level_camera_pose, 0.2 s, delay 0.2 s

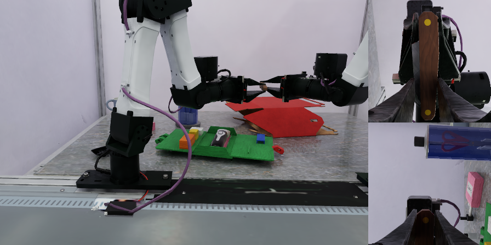R 258 115 877, -53 0 85, 1 100 0, 15. L 226 119 829, 84 -3 55, -2 -100 -2, 18. Camera 300, 0 26 96, 100 0 0
R564529469447500585501600500015 L556530457584497555498400498018

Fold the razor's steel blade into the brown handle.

R565529469446500584501600500000 L556530458583498556498400499000
